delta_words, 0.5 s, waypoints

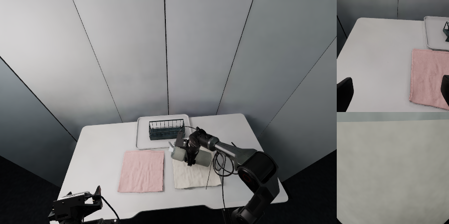R 99 790 387, -7 99 13, 25 -11 96, 82. L -332 629 155, -16 50 85, 98 -2 19, 100. Camera 906, -2 75 66, 100 2 0

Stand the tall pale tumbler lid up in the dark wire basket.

R left 45 up 89 away 76 tipaway 17 cw 12 tipleft 17 close 41
